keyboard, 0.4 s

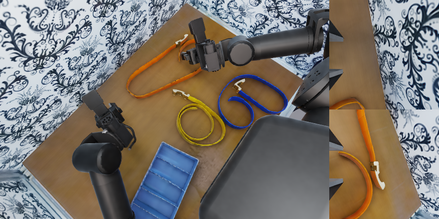R 106 744 481, -26 79 56, 91 1 41, 44. L -225 716 211, -41 74 53, 79 0 61, 44. Camera 840, 0 96 29, 100 0 0

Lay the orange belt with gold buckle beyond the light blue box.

R> d81 f5 w44 e2 L> d52 f21 w79 k3 e5 l2
